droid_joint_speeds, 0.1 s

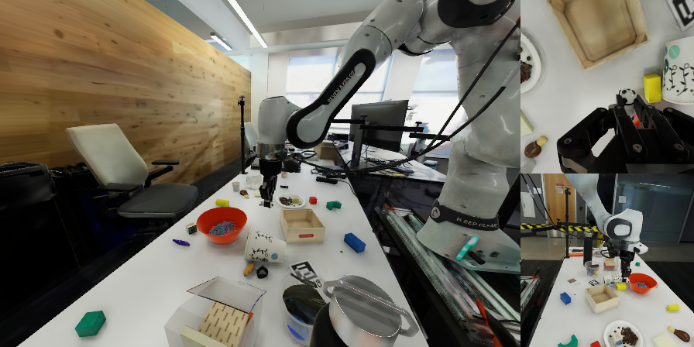R joints -11 19 17 -123 -10 142 17, 568 57 125, 0 -1 -100, 6 100 -1, 23. Camera 443 584 428, 27 -90 -34, -96 -29 2

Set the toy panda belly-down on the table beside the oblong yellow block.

[0.00, 0.08, -0.01, 0.13, -0.02, -0.07, -0.05, 1.00]
